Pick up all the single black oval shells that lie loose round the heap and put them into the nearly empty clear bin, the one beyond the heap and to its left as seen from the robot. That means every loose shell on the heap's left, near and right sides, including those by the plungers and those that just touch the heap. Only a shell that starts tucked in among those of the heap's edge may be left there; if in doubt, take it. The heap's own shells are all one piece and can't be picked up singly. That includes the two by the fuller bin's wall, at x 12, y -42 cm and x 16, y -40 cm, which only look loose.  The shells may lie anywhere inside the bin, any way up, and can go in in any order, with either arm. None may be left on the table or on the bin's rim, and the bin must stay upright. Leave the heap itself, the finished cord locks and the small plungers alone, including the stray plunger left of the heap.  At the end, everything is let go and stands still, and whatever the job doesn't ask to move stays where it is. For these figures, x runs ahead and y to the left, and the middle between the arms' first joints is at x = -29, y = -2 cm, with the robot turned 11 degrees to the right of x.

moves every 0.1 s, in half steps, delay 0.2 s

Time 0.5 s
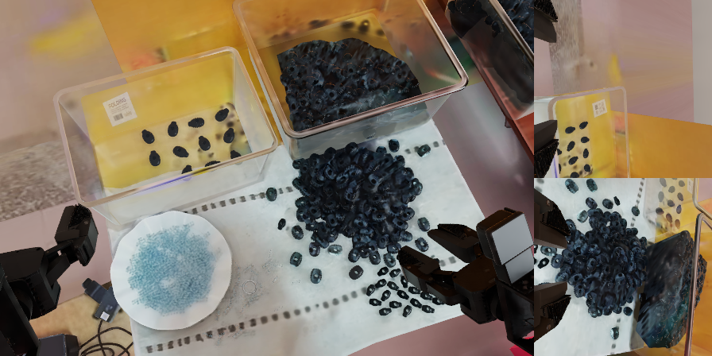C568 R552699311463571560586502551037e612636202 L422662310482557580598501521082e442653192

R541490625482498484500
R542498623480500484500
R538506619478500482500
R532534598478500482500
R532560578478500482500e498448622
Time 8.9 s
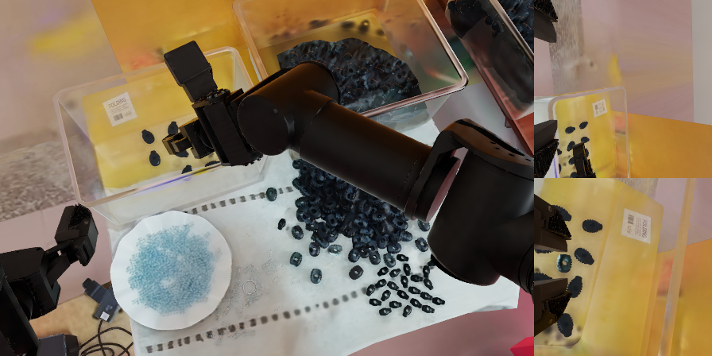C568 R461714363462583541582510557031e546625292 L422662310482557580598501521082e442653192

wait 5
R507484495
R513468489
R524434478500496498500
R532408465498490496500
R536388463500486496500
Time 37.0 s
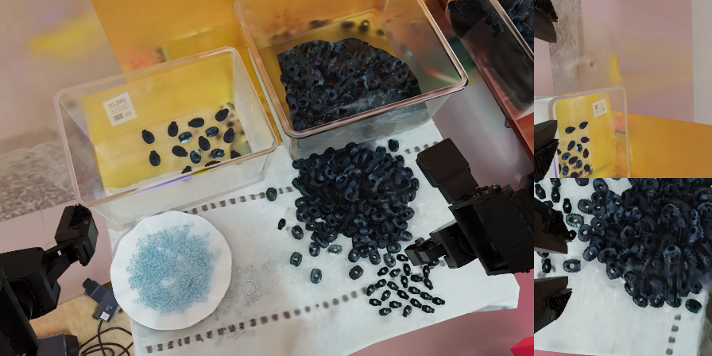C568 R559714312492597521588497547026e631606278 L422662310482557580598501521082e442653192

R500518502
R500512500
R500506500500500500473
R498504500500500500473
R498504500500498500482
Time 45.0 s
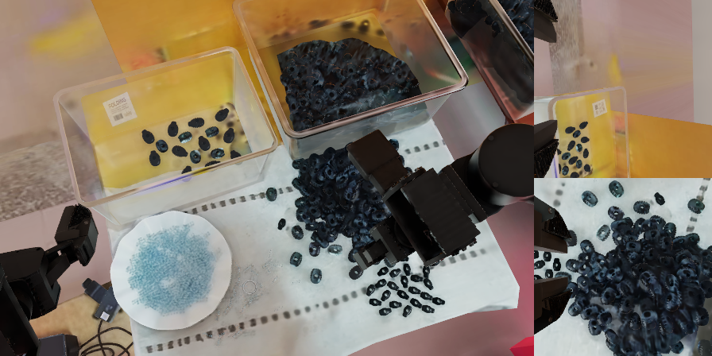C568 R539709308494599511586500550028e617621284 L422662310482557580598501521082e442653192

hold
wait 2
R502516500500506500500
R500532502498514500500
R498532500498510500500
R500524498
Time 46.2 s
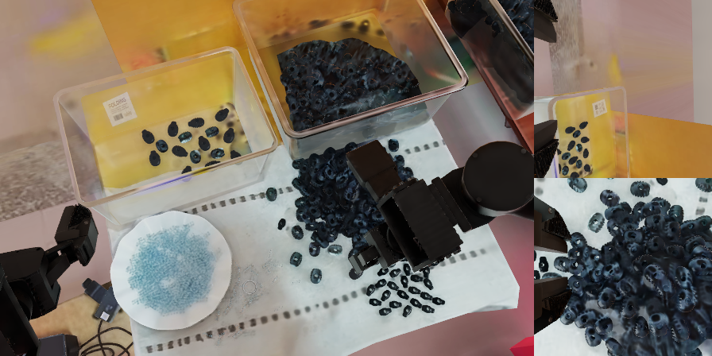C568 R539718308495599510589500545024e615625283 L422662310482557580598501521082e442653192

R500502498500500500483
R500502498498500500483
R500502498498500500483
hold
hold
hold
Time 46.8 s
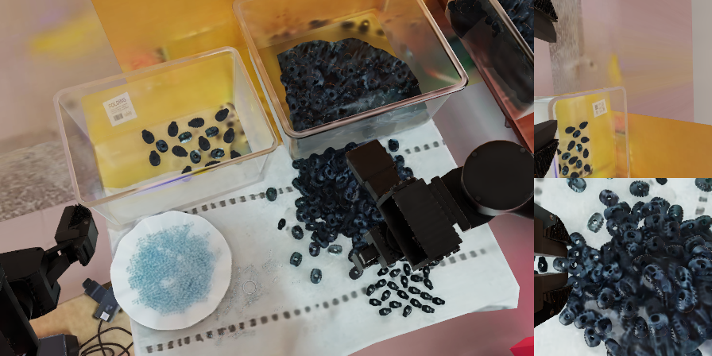C568 R539718308495599510589500545018e615624283 L422662310482557580598501521082e442653192

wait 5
R500480496
R500460496
R476424518505498507490
R456402534509496511490
R432396551509496513490
R420404558509496513490
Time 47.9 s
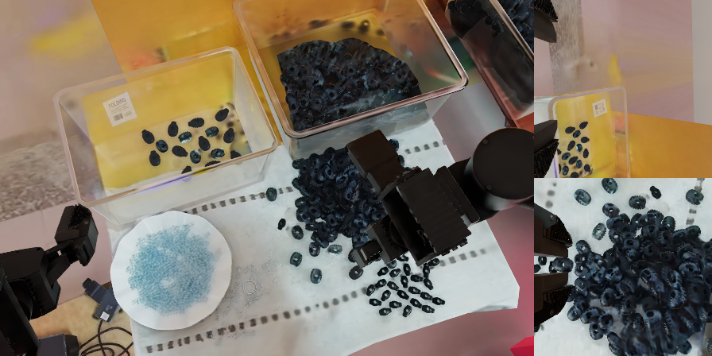C568 R537708309493599510589502545018e615622285 L422662310482557580598501521082e442653192

R409408565509496513490
R411412567509496511490
R408416571509496511490
R406420569509496513490e432466551
R404430573509496513490e428460551
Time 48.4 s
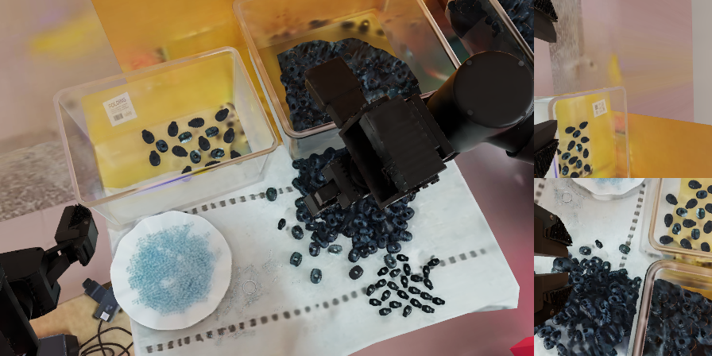C568 R515685323482597516587508549018e604619294 L422662310482557580598501521082e442653192

R402438574509496511490
R398478572507496511490
R398514574507498511490
R417564560505498509490
R428590551505498509490
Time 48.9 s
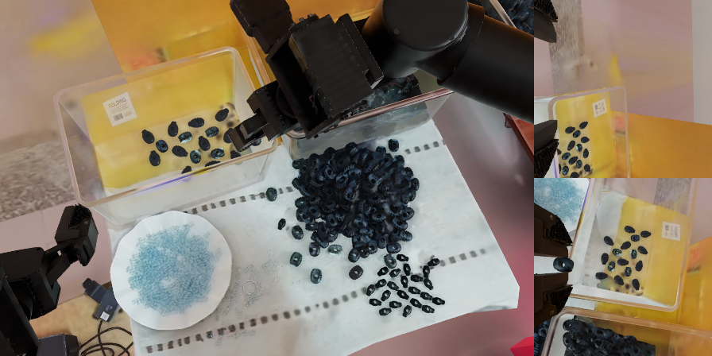C568 R489673341470593522583515553018e584614304 L422662310482557580598501521082e442653192

R442612540503498508490
R444618532503498510490
R455618530503498506490
R457614530504498504490
R469584525
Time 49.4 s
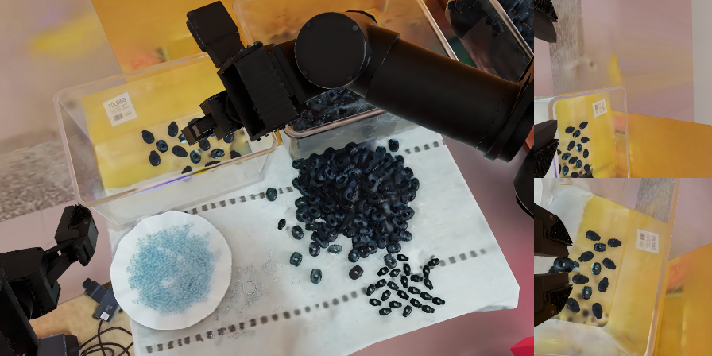C568 R469696354459588526580520557018e565617303 L422662310482557580598501521082e442653192

R486556521
R494524516502502498514
R501508506502502500512
R503500506500502500510
hold
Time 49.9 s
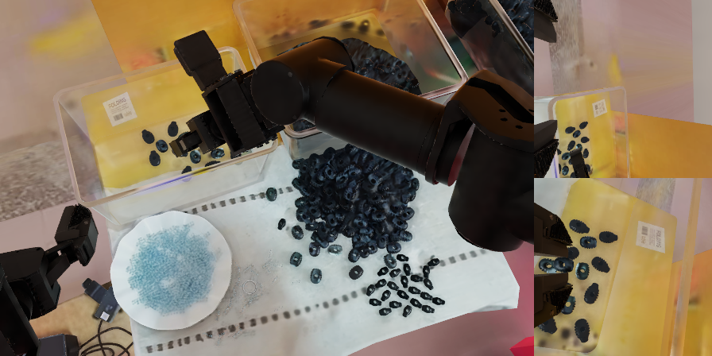C568 R463712358457586527579521558021e549618298 L422662310482557580598501521082e442653192

hold
R498498498
R496498498
hold
hold
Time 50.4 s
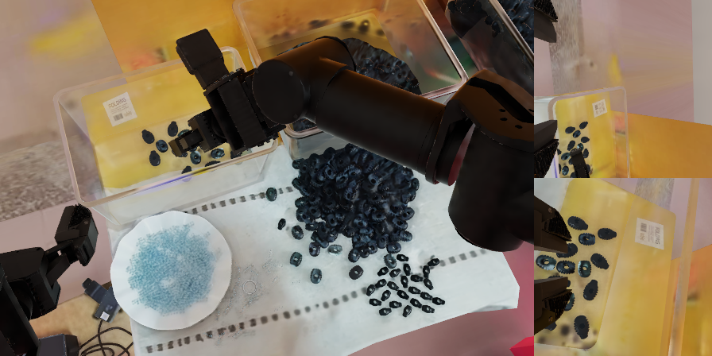C568 R463712358458587527579521557028e549618298 L422662310482557580598501521082e442653192

hold
hold
R509482495500500500471
R517466490500500500471
R532434479500498498481
R538408466496498496500
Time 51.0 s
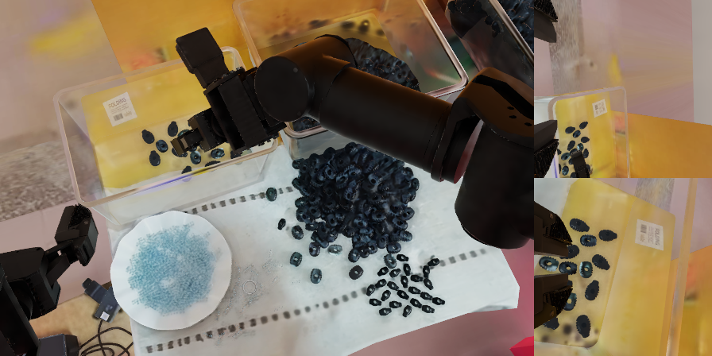C568 R466709358459587527580520557002e555618300 L422662310482557580598501521082e442653192

R544390464497498494500
R548386463497498492500
R558392460497498492500
R565398456499498492500
R584436446499498492500e576512488
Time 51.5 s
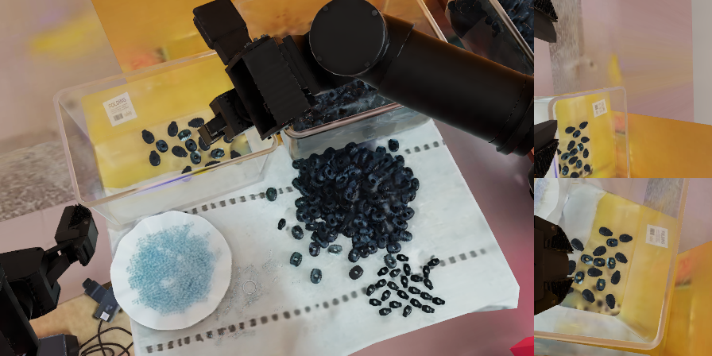C568 R478687349465591523581517556000e572616304 L422662310482557580598501521082e442653192

R595472435497498492500e587520479
R604514426493500489500
R600532430495500489500
R600550428495500489500
R600554428495500489500
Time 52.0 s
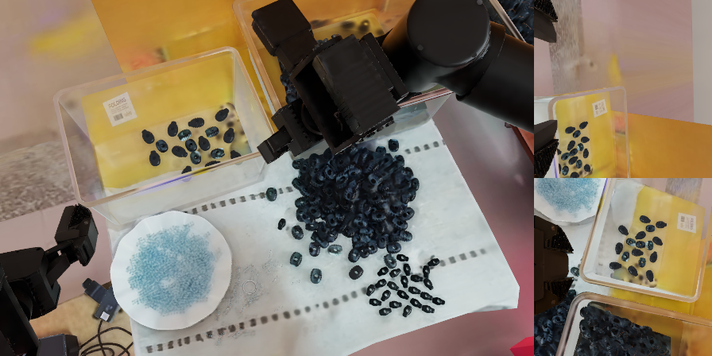C568 R502677334474594520583511555000e593617300 L422662310482557580598501521082e442653192

R598560430495500489500
R595562431495500489500e577488460
R595564431493500487500e571482459
R598566430493500487500
R587572433493500489500
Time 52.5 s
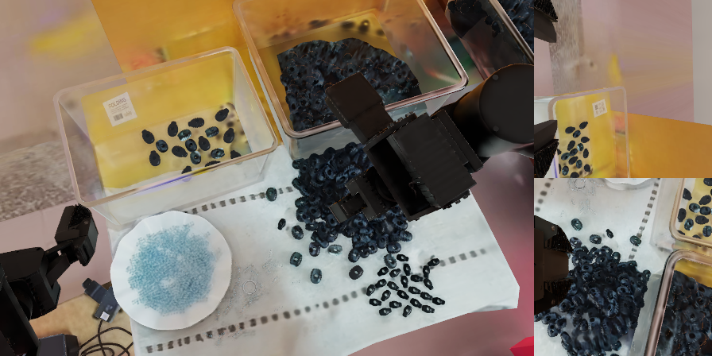C568 R527691318483597517584505554000e614617290 L422662310482557580598501521082e442653192

R581574438493500489500
R546564461495500493500
R520554482
R503528494
R503510494
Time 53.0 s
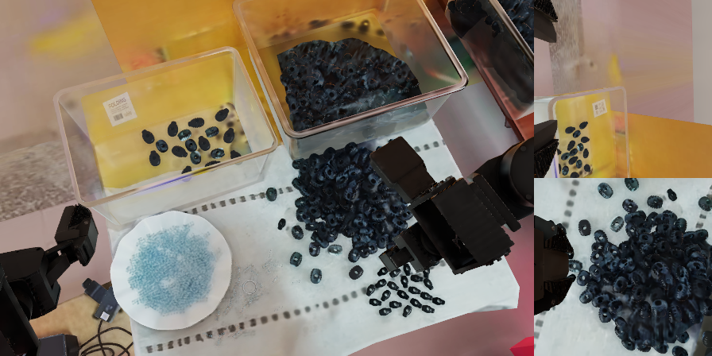C568 R545708306491599513584500555000e624616282 L422662310482557580598501521082e442653192

hold
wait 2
R500508500500500498500
R500512502
R502510502
R502510504
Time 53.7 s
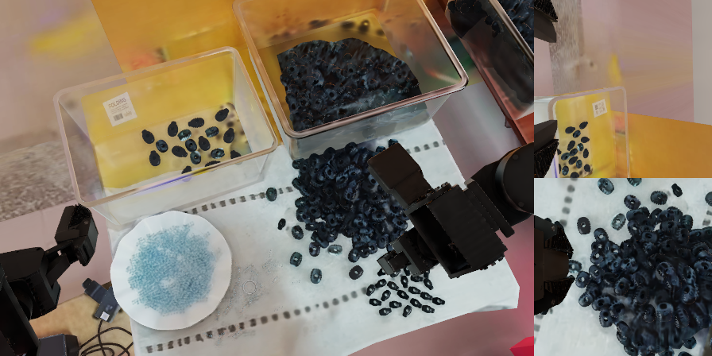C568 R545711305492599512584500554000e623617281 L422662310482557580598501521082e442653192

R500514502
R500510500
R500510500498498500500
R500514502
R502510504
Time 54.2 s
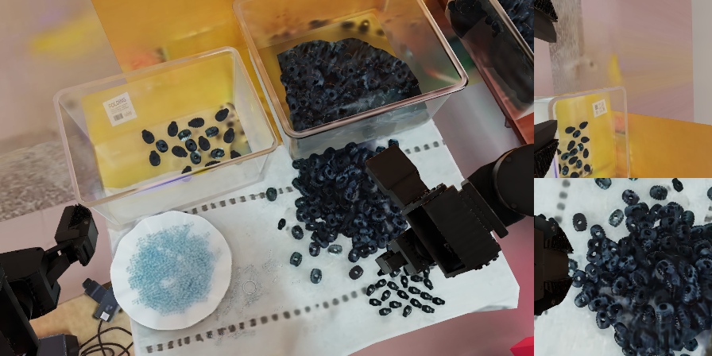C568 R545714306492599512584500554000e622618281 L422662310482557580598501521082e442653192

R502506502
R500504500
R500506498
R500506500
R500508500
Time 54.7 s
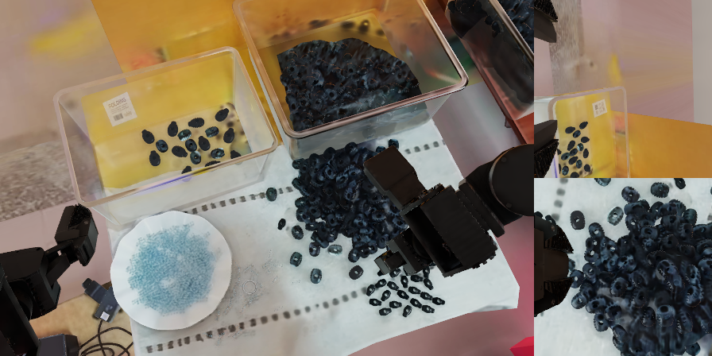C568 R545716306492599512584500555000e621619282 L422662310482557580598501521082e442653192

R500508500
R502508498
R500500500
hold
R500498500
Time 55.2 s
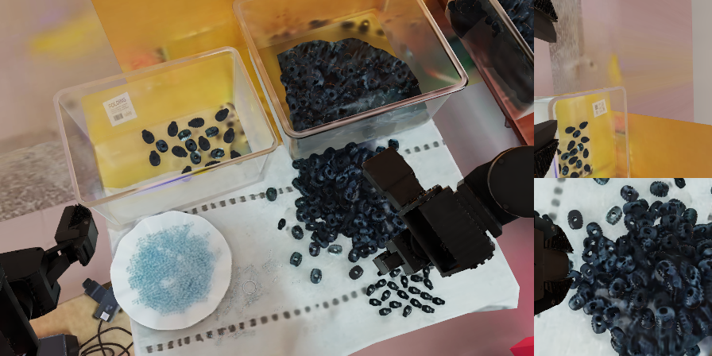C568 R545717307492599512584500555000e621620282 L422662310482557580598501521082e442653192

hold
hold
R502504500
R497506506
R493506511
R489502511
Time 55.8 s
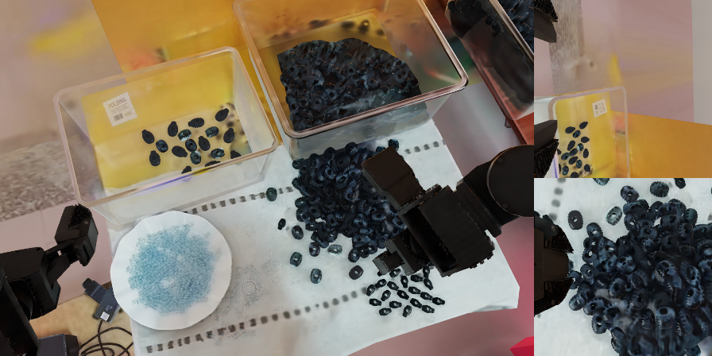C568 R545717307492599512584500555000e620620282 L422662310482557580598501521082e442653192

R491496507
R496496504
R492498501
R488502499
R492506499
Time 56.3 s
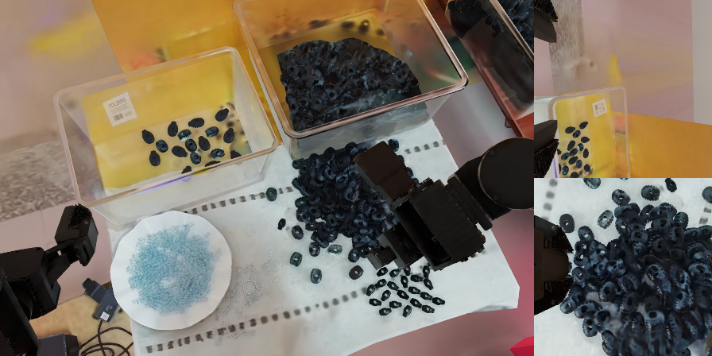C568 R542716309492599512584500555000e618621283 L422662310482557580598501521082e442653192

R494508499
R492506497
R494504495
R498502496
R500500496
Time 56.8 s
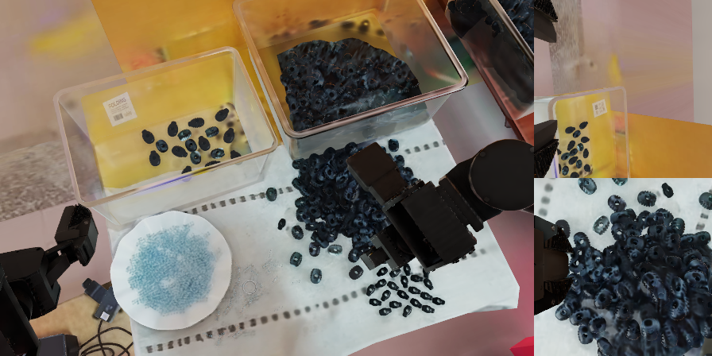C568 R540717309492599512584500555000e617623283 L422662310482557580598501521082e442653192

R500498496
R500500500
R500500500
hold
hold
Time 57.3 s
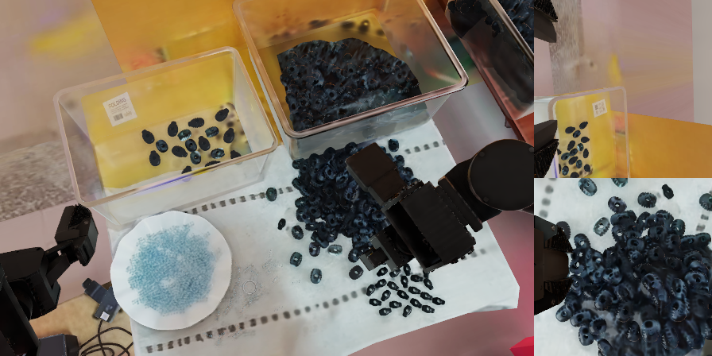C568 R540717308492599512584500555000e617622283 L422662310482557580598501521082e442653192

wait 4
R502480496504504502528
R503460494508506503528
R505474488512508505523
R506494481511510507509
R508504479506506505500
R501500490
hold
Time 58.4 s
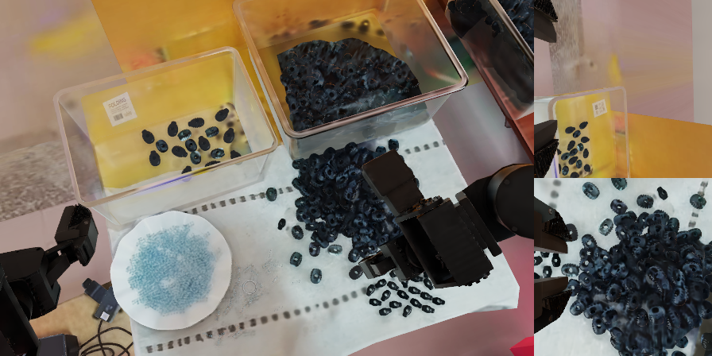C568 R541712305490597520587499549027e623620280 L422662310482557580598501521082e442653192

R500498504
hold
hold
hold
hold
hold
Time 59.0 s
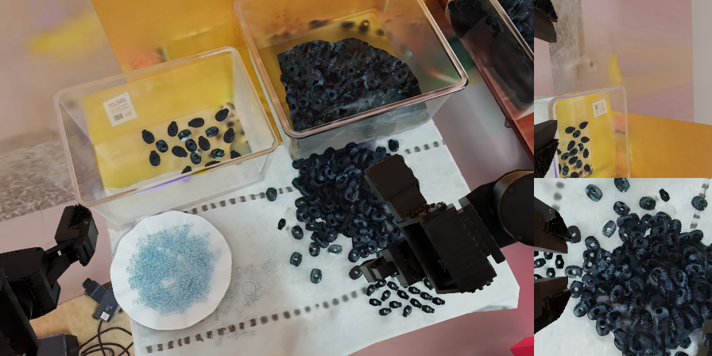C568 R541712305489597520587499549027e624619279 L422662310482557580598501521082e442653192

R504504502500504500500
R508508505500506500500
R509510507500506500500
R511510507500508500500
R507516507
R502522504
R498522502
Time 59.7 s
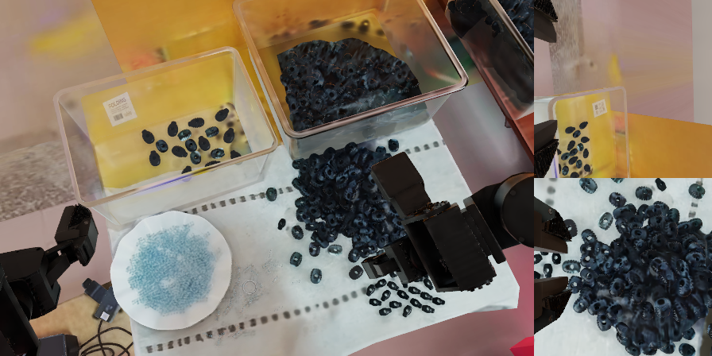C568 R543714307490597521590500544027e624620278 L422662310482557580598501521082e442653192

R498522500
R500516502
R500512498
R500506498498498500473
R500504496498498500473
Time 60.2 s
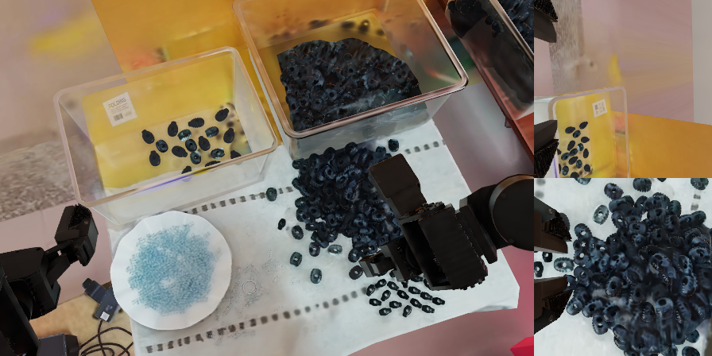C568 R543718308490597522590500544027e623622278 L422662310482557580598501521082e442653192

R500502498500500498481
R500502498500500498485
R500502498498500500485
R500502498498500500485
hold
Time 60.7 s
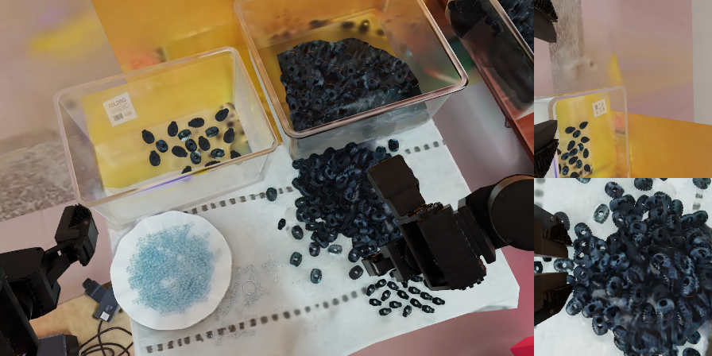C568 R543719308490597521590499544016e622622278 L422662310482557580598501521082e442653192

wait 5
R500482498
R500462496
R476428516506502503490
R453406531508502503490
R420406550510504505490
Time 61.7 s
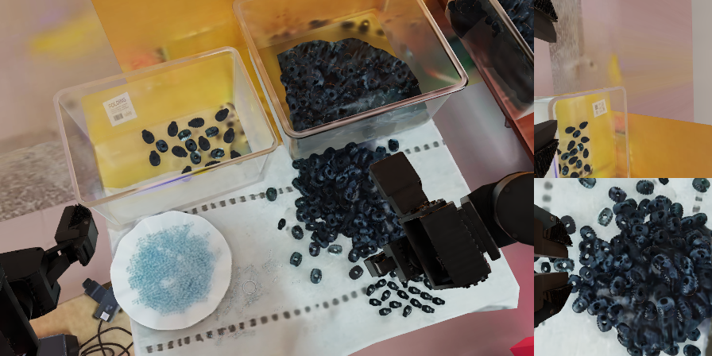C568 R543714307491598520590499544016e622621279 L422662310482557580598501521082e442653192

R403414560510504505490
R399424564510504503490
R401428568510504503490
R399434566508504503490
R399436568508506503490
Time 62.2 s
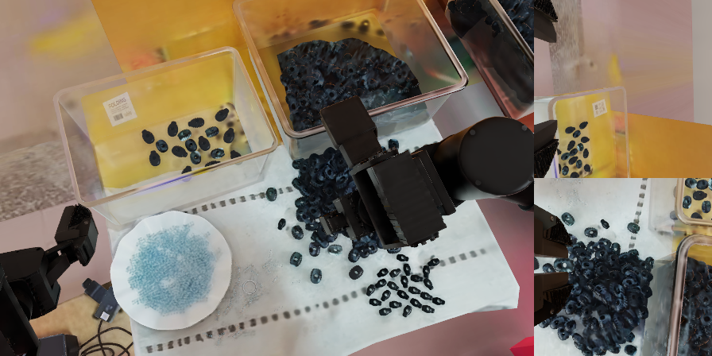C568 R522693319490596527592498540016e608623288 L422662310482557580598501521082e442653192

R397444568508506503490e402470556
R396450570510506501490e402456554
R394462574510504501490
R392476573508504501490
R410520575508506501490
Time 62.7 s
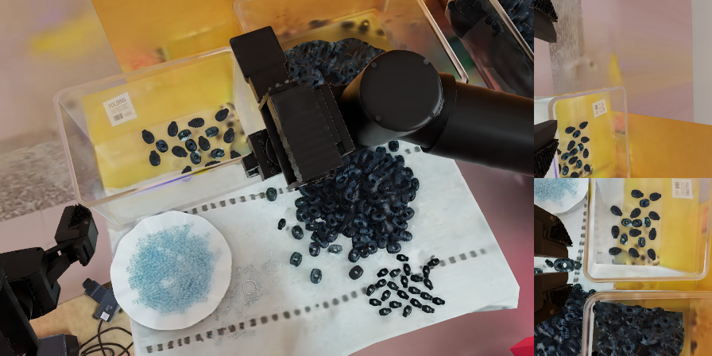C568 R495679335489594534593498536016e583620300 L422662310482557580598501521082e442653192

R422556574508506501490
R457596562506506499490e426492492
R480612554506508499490e441504486
R501620550506508497490
R500618538504506498490
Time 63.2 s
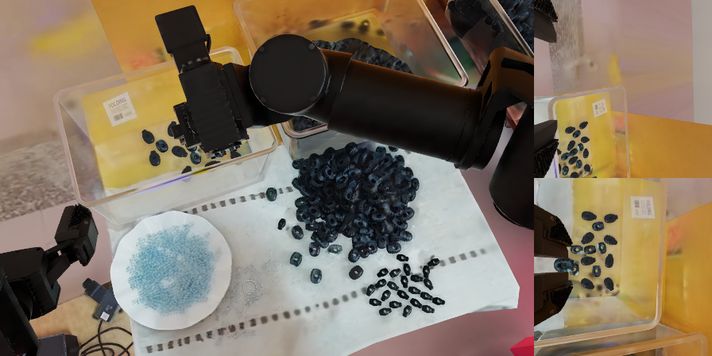C568 R473691352488591540594498533016e558616302 L422662310482557580598501521082e442653192

R505590527
R508562519
R505526515500502500514
R505506507500500500512
R502498504502500500509
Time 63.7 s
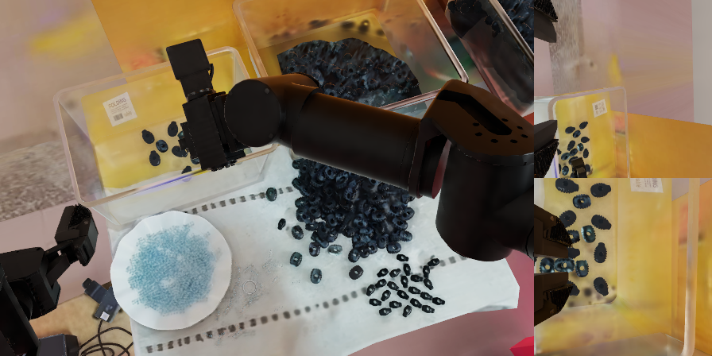C568 R472713360490590543595496530016e545619296 L422662310482557580598501521082e442653192

hold
hold
hold
hold
hold
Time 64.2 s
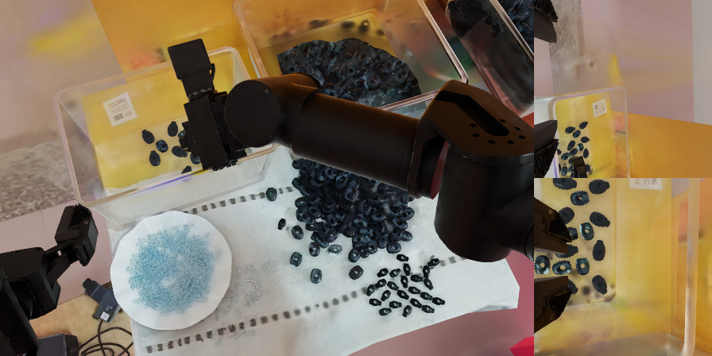C568 R473713360490590543595496530026e546619296 L422662310482557580598501521082e442653192

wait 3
R503482492
R504466484
R499432468
R499406452 Le475490487
R504388446 Le469486485
R510384443 L498504498
R538394448502494504500 L521506496496502500460
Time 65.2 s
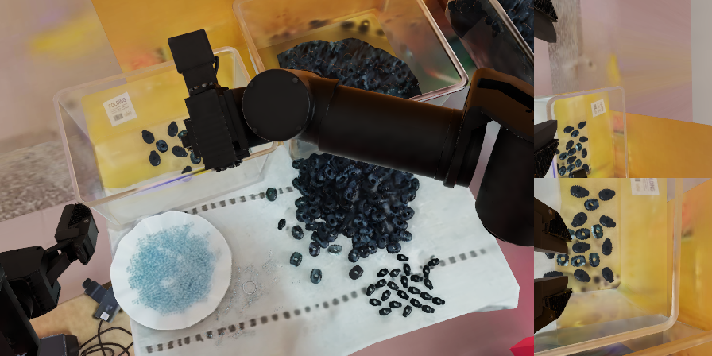C568 R477696352492590544596494529026e561619300 L422661310482557580598501521082e440652192

R559404452503492506500 L541506494494504499460
R588432463504490504540 L583504492490510499460e523510534
R602450470504488504540 L610506489484510500461e531512549
R617470480506490503540 L632508489482514500478
R618480486506490503529e633458477 L636510490482516498488
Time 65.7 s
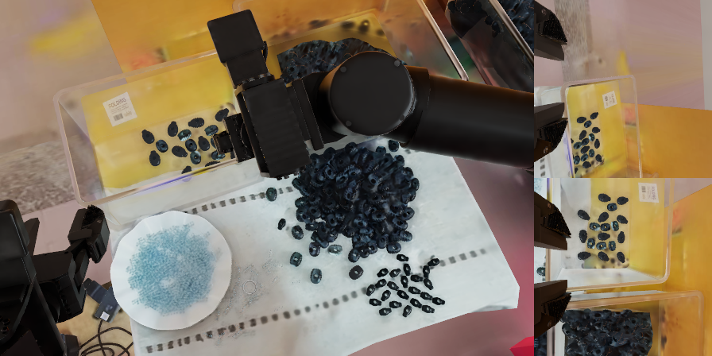C568 R493676343488589545594496533044e583617302 L433664307484563576598503519044e441653195

R618490486504488502518e630448465 L638516488482516498500e510498543
R622492488506490503509 L642520486482518500500e430470531
R622498484506490503500 L639530482480518502500
R623502480504490500500 L627542477478516504500
R621504476504490500500 L619554476477516506500e413410602
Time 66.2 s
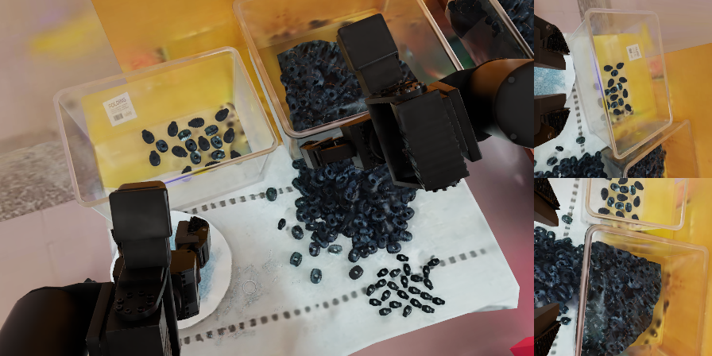C568 R526672340482586548591496541083e617606292 L467667304493574566600503507028e439650208

R621508474504490502500 L613562475479516508500e469432607
R620514468504490502500 L603576476481516506500
R622522462504492500500 L599584478481516504500
R615526456502492500500 L595594480480514502500
R609528455500492500500 L593600479478514502500
